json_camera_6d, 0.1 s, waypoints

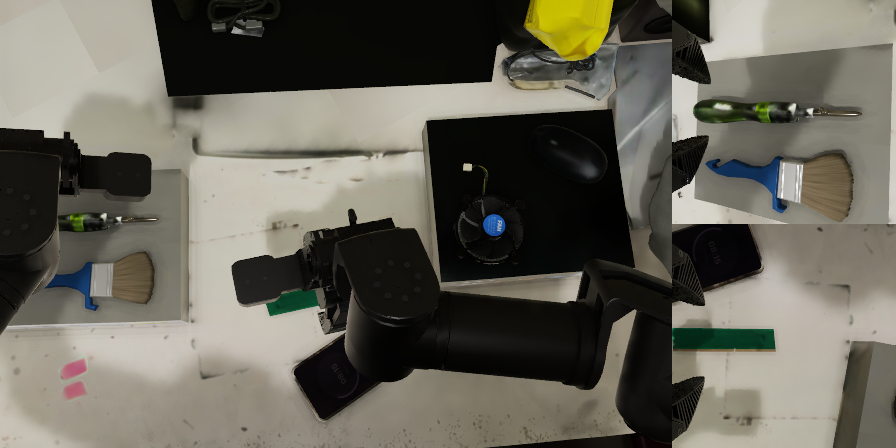R -24 84 1031, -19 22 96, -22 -96 18, 66. L -379 -15 986, -30 19 93, 4 98 -19, 50. Camera 1117, 0 -19 -98
{"right": {"position": [-0.024, 0.084, 1.031], "rotation": [-0.957, 0.177, -0.230, -0.221, -0.958, 0.181], "gripper": 0.066}, "left": {"position": [-0.379, -0.015, 0.986], "rotation": [0.953, 0.023, 0.302, 0.037, 0.981, -0.190], "gripper": 0.050}}

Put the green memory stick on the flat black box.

{"right": {"position": [-0.029, 0.087, 1.046], "rotation": [-0.957, 0.172, -0.234, -0.217, -0.959, 0.183], "gripper": 0.058}, "left": {"position": [-0.379, -0.015, 0.985], "rotation": [0.954, 0.028, 0.297, 0.032, 0.980, -0.197], "gripper": 0.050}}
